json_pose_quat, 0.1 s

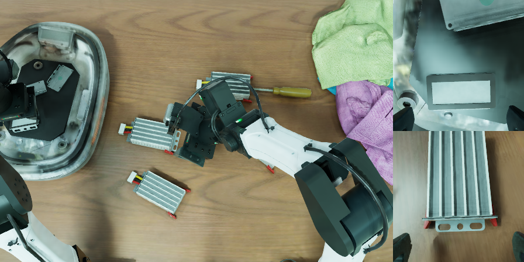R 319 52 39, 14 61 -78, 97 -24 -1, 83. L 338 408 118, 0 0 -100, 19 -98 0, 75. Camera 30 27 906, 33 -1 -94, 0 -100 1
{"right": {"position": [0.319, 0.052, 0.039], "rotation": [0.209, -0.744, -0.579, -0.259], "gripper": 0.083}, "left": {"position": [0.338, 0.408, 0.118], "rotation": [0.002, 0.996, 0.093, -0.001], "gripper": 0.075}}

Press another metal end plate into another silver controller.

{"right": {"rotation": [0.209, -0.745, -0.578, -0.259], "gripper": 0.084}, "left": {"position": [0.333, 0.405, 0.103], "rotation": [0.006, 0.994, 0.107, -0.009], "gripper": 0.076}}
